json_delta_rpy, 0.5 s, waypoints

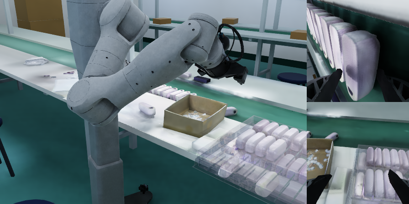R 252 -403 287, 74 30 -60, 38 -92 1, 82. L 414 424 14, 55 -65 -53, -16 54 -83, 52. Camera -390 -1051 557, 46 81 -36, 87 -50 0

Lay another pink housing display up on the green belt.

{"left": {"position": {"x": -41.7, "y": -2.6, "z": 61.6}, "rotation": {"roll": 14.3, "pitch": 7.8, "yaw": -2.9}, "grip": 0.63}}
